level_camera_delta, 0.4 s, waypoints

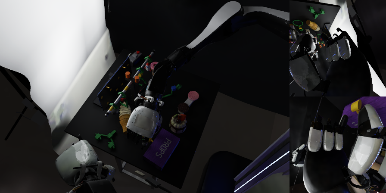R 20 772 323, 42 87 -28, 56 0 83, 30, tips 36 99 71, 38 44 76, 22 74 7, 37 72 -7, 50 71 -23. L -119 634 185, 38 82 44, -75 0 66, 25, tips 25 -95 77, 25 -45 79, 19 -76 9, 34 -74 0, 49 -77 -18. Camera 832, 0 84 54, 100 0 0

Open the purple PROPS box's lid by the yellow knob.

R498525500500500500506t500500500i500501500 L500500500500500500506t500501500i500499500
